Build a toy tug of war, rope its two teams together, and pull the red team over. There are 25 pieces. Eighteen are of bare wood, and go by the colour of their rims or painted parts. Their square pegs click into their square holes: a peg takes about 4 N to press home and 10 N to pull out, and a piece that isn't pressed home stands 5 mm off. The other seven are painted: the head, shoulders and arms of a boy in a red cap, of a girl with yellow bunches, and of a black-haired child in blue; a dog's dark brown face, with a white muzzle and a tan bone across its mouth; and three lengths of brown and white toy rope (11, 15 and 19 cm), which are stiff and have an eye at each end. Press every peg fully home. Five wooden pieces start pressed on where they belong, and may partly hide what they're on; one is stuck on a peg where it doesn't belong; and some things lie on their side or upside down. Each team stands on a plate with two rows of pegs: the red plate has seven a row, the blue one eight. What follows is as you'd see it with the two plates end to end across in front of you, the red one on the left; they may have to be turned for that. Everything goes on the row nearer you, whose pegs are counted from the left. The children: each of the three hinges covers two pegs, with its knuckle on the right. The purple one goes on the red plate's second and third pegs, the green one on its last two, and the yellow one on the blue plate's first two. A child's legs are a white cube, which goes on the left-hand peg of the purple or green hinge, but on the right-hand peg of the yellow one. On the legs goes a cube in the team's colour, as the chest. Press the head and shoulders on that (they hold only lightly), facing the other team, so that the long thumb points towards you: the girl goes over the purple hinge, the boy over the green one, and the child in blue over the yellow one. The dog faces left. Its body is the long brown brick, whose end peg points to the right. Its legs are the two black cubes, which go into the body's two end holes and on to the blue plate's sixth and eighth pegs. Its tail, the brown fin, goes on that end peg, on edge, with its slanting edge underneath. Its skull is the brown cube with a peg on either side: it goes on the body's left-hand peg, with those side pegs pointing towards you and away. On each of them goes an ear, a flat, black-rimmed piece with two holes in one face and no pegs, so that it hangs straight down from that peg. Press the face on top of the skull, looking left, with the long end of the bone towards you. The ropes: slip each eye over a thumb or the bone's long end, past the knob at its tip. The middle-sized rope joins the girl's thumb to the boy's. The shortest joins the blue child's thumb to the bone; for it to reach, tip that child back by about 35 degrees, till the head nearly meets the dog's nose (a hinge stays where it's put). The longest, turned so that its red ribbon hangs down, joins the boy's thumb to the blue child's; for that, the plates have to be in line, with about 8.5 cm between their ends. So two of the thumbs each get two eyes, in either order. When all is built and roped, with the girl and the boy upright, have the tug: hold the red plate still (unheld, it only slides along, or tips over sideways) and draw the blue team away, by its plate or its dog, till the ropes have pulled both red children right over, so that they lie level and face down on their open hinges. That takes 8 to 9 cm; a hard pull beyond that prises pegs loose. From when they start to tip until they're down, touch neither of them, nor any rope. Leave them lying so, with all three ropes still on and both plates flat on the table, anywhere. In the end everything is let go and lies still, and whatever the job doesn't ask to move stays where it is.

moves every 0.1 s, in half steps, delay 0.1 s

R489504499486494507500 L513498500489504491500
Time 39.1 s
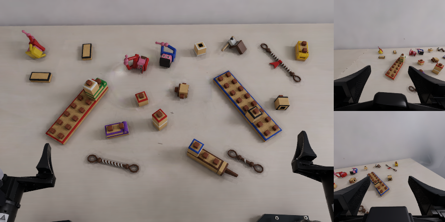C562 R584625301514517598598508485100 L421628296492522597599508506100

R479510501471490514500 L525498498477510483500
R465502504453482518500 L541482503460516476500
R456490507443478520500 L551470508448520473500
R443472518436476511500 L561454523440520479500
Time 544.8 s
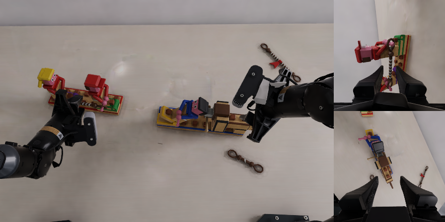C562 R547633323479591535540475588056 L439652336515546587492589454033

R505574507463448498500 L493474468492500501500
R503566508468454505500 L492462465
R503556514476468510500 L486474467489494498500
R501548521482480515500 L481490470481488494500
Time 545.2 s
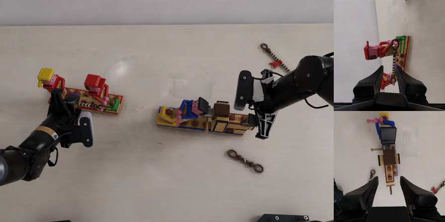C562 R548644325472595513516491598056 L438646333516549586492587452033

R495544510485490512500 L474498481473480490500
R490542495487494506500 L470494491470474487500
R490530491491496503500 L468486492466468482500
R496520489492498503500 L468482488463464479500
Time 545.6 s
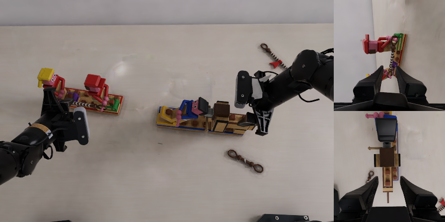C562 R547649327467594507513497599056 L435646331509561578502579438033

R499514490 L473474478462464477500
R499512490 L477466470464464474500
R499512490 L484456465468466475500
R501512489 L489450463472468474500
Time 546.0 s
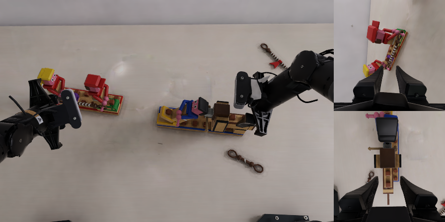C562 R547649327466594507513497599056 L431641328503575566524563426033

R501512489 L495450466478472478500
R501512489 L497454467481478481500
R501512489 L498458475488484485500
R501512489 L500460483495488487500
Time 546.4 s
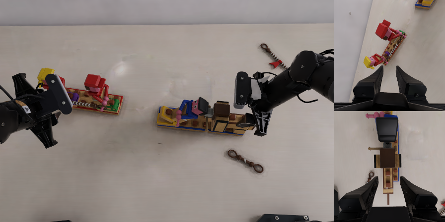C562 R547650327466594507513498599056 L430633323503582558540552424033

R499510492 L503472490499492490500
R501506496 L502482493500496494500
R501504497 L501490496
L501492496
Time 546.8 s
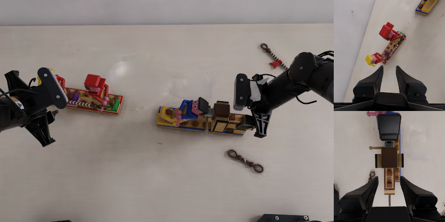C562 R547651326466594505513499599056 L430631323504582557544550425033

L501492497
L502492495
L502492495
L501492497
L501492497
L502494495
L502494495
L502494495
L502494495
R496514508504500499500 L502494495
R493528515506500498500 L502494495
R485542512 L501496497
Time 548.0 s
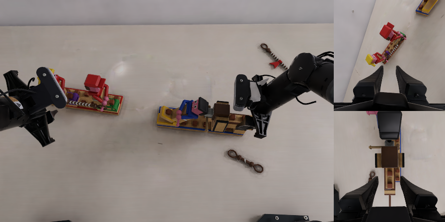C562 R547653327466594505513499599056 L430630323504582557544550425033

R481546507
R478540497498498501500
R481532494
R486518496
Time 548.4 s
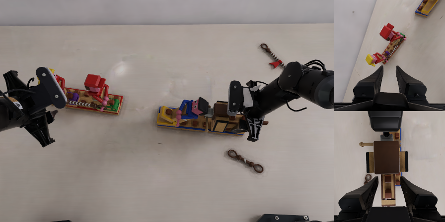C562 R545660327467594505514500599056 L430630322505582557544550425033

R490508497
R492500501
R494500500
R494500500
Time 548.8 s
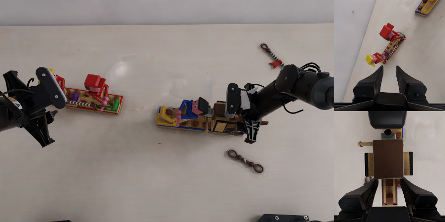C562 R544661327466594505513500599057 L430630322505582557544550425033

R494498500
R494500500
R494500500
R494498500
R494498500
R494498500
R494498500
R494498500
R496498499
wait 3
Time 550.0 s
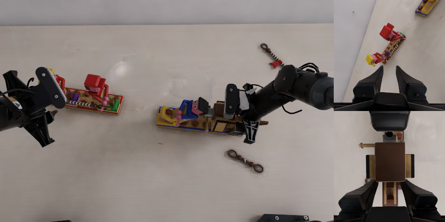C562 R544661326466594505513500599057 L430630322505582557544550425033

R501498502500500500460
R501498502500500500460
R500498500500500500460
R501498502500500500470
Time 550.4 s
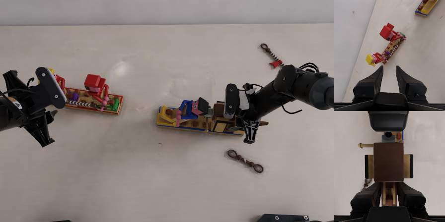C562 R544661326466594505513499599031 L430630322505582557544550425033

R501500502500500500470
R501498502500500500470
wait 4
R491496510503504501490
R481492517503510501490
R468488524505510502490
R457484530508510504490
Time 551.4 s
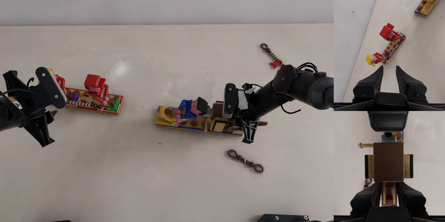C562 R542661327466594505515500599031 L430630322505582557544550425033

R457484530508508504490
R457484530507506502490
R463484528507504502490
R467484526509502501490
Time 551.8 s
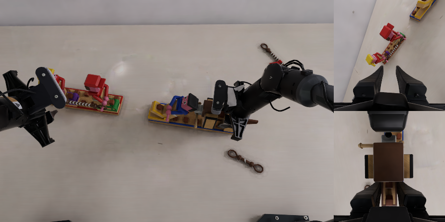C562 R536661329467594506517500598031 L430630322505582557544550425033

R482492515504500501490
R495500504500500500490
hold
hold
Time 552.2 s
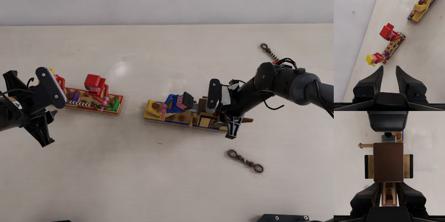C562 R534661330467594507517499599031 L430630322505582557544550425033

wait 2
R501500502500500500517
R499500503500500500517
R498500501500500500515
R500500500
hold
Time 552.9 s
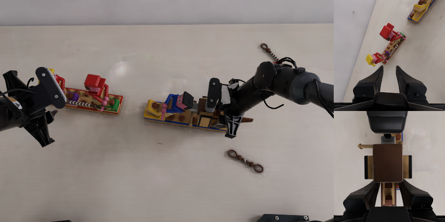C562 R534661330467594507517499599047 L430630322505582557544550425033

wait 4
R504486492497500499500
R506472487494500500500
R508454487
R511442488
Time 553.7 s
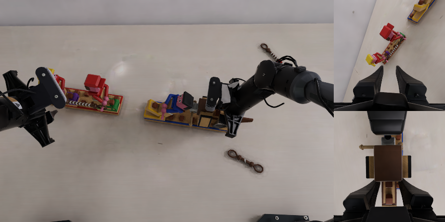C562 R534658329467594505517501599047 L430630322505582557544550425033

R513430489
R518422490
R519426476496510495500
R524434466491522493500
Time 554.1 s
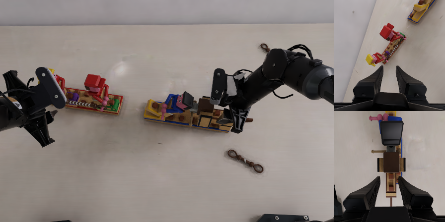C562 R535647328467594505518501598047 L430630322505582557544550425033

R536454439485538482500
R547470416482548472500
R558488406488548464500
R567502405493544460500
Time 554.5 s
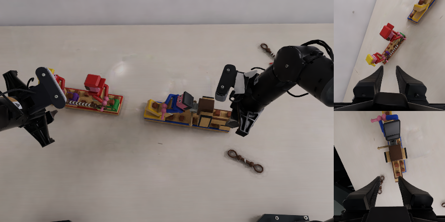C562 R541641318480598504541505591047 L430630322505582557544550425033

R563516425498530465500
R557526444505518471500
R539552465504508482500
R521572482503504490500
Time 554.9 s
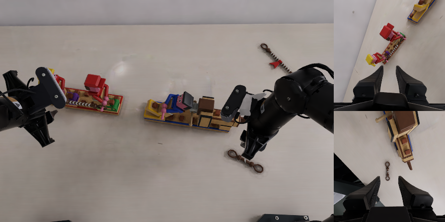C562 R550645306498600504554498584047 L430630322505582557544550425033

R513584489502500495500
R512590485499500496500
R512578481494498496500
R512564481494498496500
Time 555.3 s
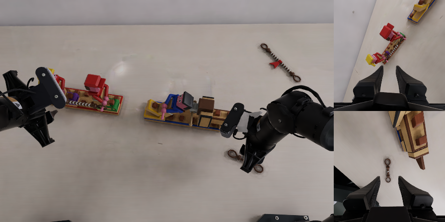C562 R552658303500600503554497584047 L430630322505582557544550425033

R509538489
R506520494
R505508496
R505506496
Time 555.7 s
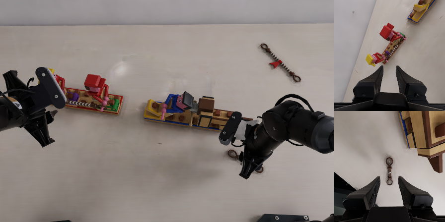C562 R553662302501600502554498584047 L430630322505582557544550425033

R505506496
R505506496
R505506496
R505504496
R503504497
hold
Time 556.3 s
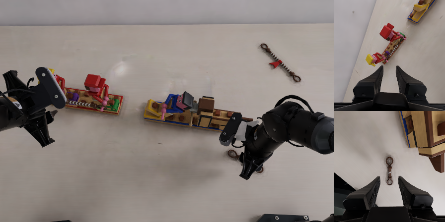C562 R553663302501600502553498584047 L430630322505582557544550425033

hold
hold
R498516507503500501488
R496532514506500504488
R498544511505500502493
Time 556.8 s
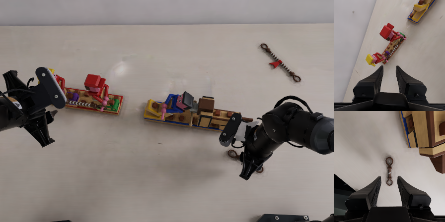C562 R553665303501600503553497585037 L430630322505582557544550425033

R499550504
R505544496497500499500
R507538491495500498500
R506522494
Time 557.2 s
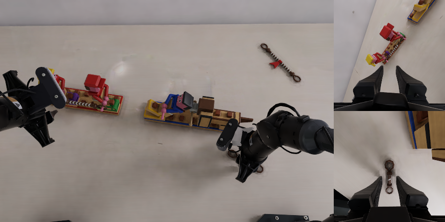C562 R553673302501600502553498585036 L430630322505582557544550425033

R504510499
R503502501
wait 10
R505504502
R505506502
R505504502
R505504502
R505506502
R505504502
R505504502
R505504502
R505504502
R505504502
R505504502
R505504502
R505504502
R505504502
R505506502
R508506504497502499500
R510508505
R510508505
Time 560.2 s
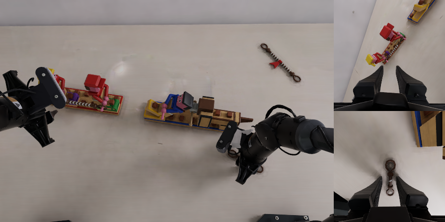C562 R554674302501600501553498585036 L430630322505582557544550425033

R508508504
R507508502
R506508500
R506508500
R506508500
R506508500
R506508500
R506508500
R506508500
R506508500
R506508500
R506508500
R506510500
R506512498
R506510498
R506510498
R506510498
R506510498
R506510498
R506510498
R506510498
R506510498
R506510498
R506510498
R506510498
R506510498
R506510498
R506510498497502497464
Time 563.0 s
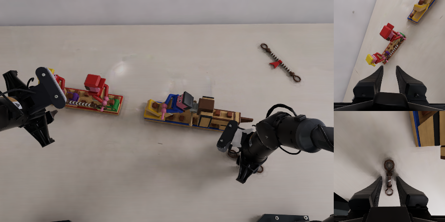C562 R554674302501600501553498585036 L430630322505582557544550425033

R506510498497502497464
R506510498497502497479
R506506498497502499494
R506504498497502499494
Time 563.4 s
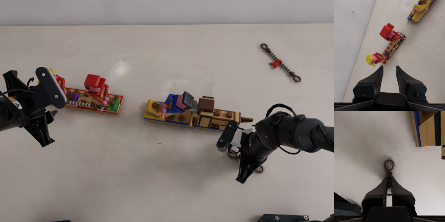C562 R554674302502600501553498585007 L430630322505582557544550425033

R506506498497500499494
R506506498
R506506498
R506506498
R506506498
R506506498
R506504498
R506504498
R506506498
R506504498
R506504498
R506506498
R506506498
R506504498
R508492493495502498494
R513480487492502494494
R506468494495508493494
R496454506502514493494
R475446526516504486494
R462446536524492477494
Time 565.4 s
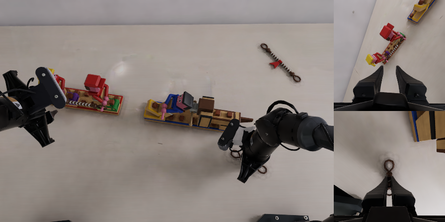C562 R553668303509600502555494583007 L430630322505582557544550425033

R459450540529488473494
R461454539531492472494
R456452538539496472494
R449448541546498469494
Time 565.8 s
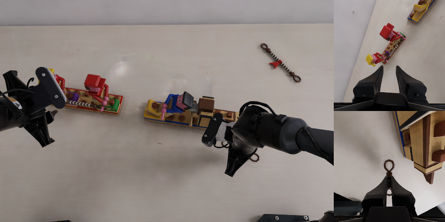C562 R547663308521596517547474584007 L430630322505582557544550425033

R430440537553494475494
R414432534555488483494
R410432527555488494494
R410434522555492500494
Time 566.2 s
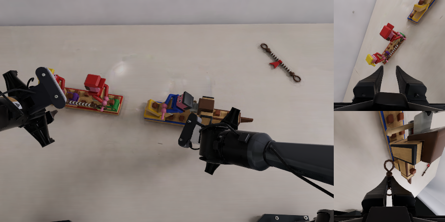C562 R533654313529584546536446576007 L430630322505582557544550425033

R416442521553494505494
R419448522554494509494
R418454526555490511494
R417456529557488512494
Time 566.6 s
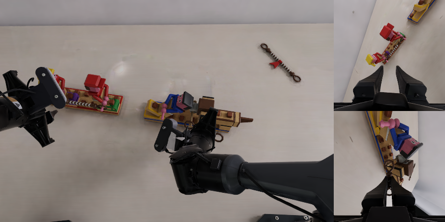C562 R519648316523569569534428561007 L430630322505582557544550425033

R420472519552480510494
R426488507546476505494
R440502493535476498494
R459510487525476492494
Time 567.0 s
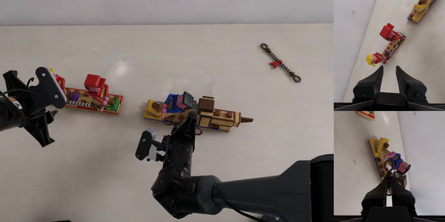C562 R506648318510551585528416547007 L430630322505582557544550425033

R480502490516486492494
R492492496510494499494
R500486500507500502494
R503484501507502502494
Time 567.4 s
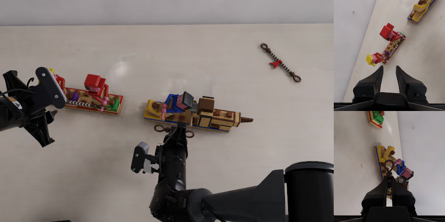C562 R504651317506547588521413545007 L430630322505582557544550425033

R503484501507502502494
R503484501507502502494
R503484501507502502494
R504484501504504501494
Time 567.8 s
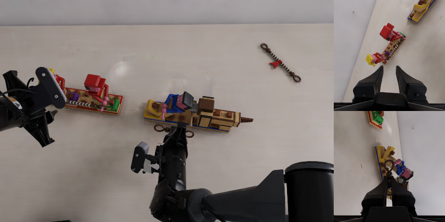C562 R503650317505547588522413545007 L430630322505582557544550425033

R504484501504504501494
R503484501506502500494
R503484501505502502494
R503486501505504502494
R503486501505504502494
R505486507504504501494
R505486513504504501494
R506486517504506501494
R505486521503506503494
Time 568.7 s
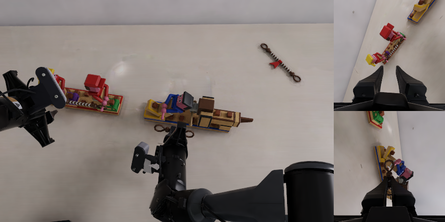C562 R504651317506547588521413545007 L430630322505582557544550425033

R504486524503506503494
R502486525504504505494
R500488523
R498488524
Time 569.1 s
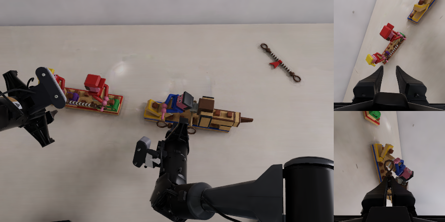C562 R505651320508547588522413544007 L430630322505582557544550425033

R498490524
R500490523
R499488522504502505494
R501490521
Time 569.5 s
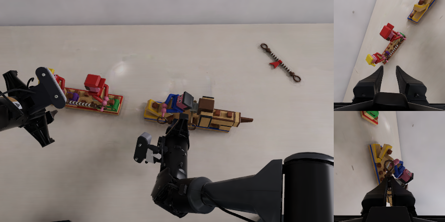C562 R505651323507546588522413544007 L430630322505582557544550425033

R500492517
R498488511
R498488507
R498488505
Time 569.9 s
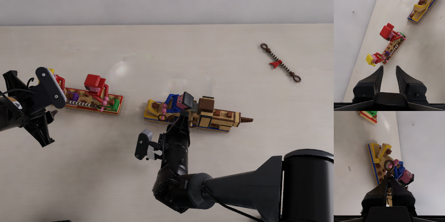C562 R506651324507546588522413544007 L430630322505582557544550425033

R498488505
R498488505
R498488505
R498488505
R498490505
R499492503
R501492502
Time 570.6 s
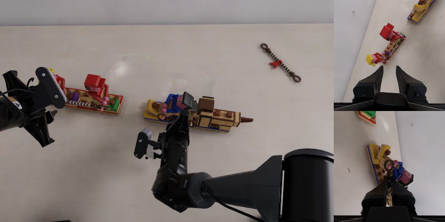C562 R505651325507546588523413544007 L430630322505582557544550425033

R501492502
R501492502
R501494502
R501494502
R501492502
R501492502
R501494502
R501494502
R501494502502502499529
R501492502502502499529
R501494502502502499521
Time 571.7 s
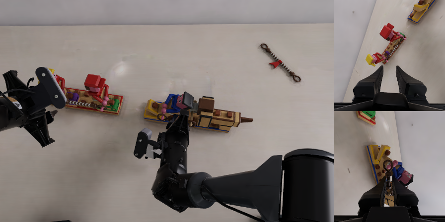C562 R505650325507546588524413543032 L430630322505582557544550425033

R503494501
R504496501
R504496501
R504496501
